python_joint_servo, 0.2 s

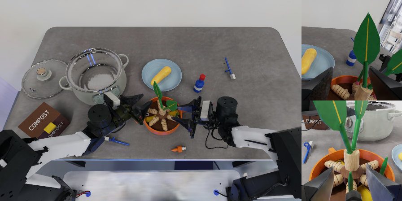R joints 12 89 23 44 -58 -19, 281 -96 107, 30 93 -23, 95 -31 -4, 43. L joints -36 89 27 58 15 -18, 312 20 162, 62 -78 -9, -71 -61 35, 50. Camera -3 3 739, 47 0 -88, -2 -100 0
right.servo_j([0.211, 1.561, 0.407, 0.769, -1.016, -0.324])
right.gripper.move(0.043)
left.servo_j([-0.637, 1.550, 0.470, 1.008, 0.255, -0.308])
left.gripper.move(0.050)

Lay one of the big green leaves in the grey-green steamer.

right.gripper.move(0.042)
left.servo_j([-0.676, 1.584, 0.426, 1.120, 0.217, -0.323])
left.gripper.move(0.052)
